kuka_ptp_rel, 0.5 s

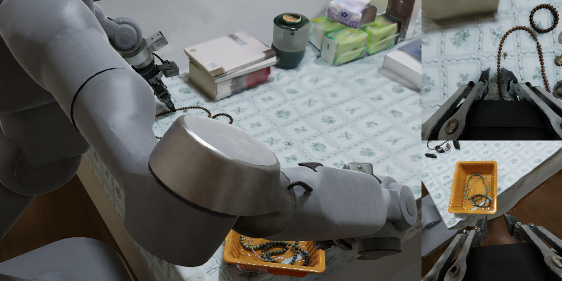R joints 53 1 -117 93 43 -8 -42, 390 -402 173, 25 43 -87, 87 -49 1, 40. L joints 47 -29 22 -95 -77 30 -24, 417 346 14, 42 -5 -91, -12 -99 0, 27. Camera -126 -854 957, 38 67 -63, 87 -49 0

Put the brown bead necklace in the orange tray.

R: GRIP(40.4)
L: PTP_REL {A1 -3.63, A2 0.73, A3 4.86, A4 0.57, A5 -1.72, A6 -2.29, A7 -0.27}
L: GRIP(25.6)
